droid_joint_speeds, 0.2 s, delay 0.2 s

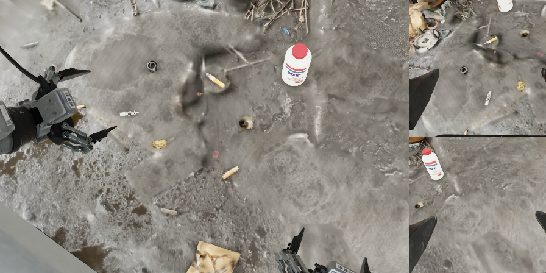R joints -117 66 40 120 23 -11 -5, 301 -300 239, 80 12 -58, 14 -99 0, 101. L joints 111 -65 -19 -121 5 14 0, 290 141 223, 76 -28 -58, -47 -86 -20, 101. Camera 129 -176 1115, 22 15 -96, 56 -83 0

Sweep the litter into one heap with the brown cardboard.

[-0.04, -0.07, 0.16, -0.07, 0.11, 0.03, -0.12, 0.00, -0.13, 0.12, 0.21, 0.06, 0.25, 0.04, 0.10, 0.00]
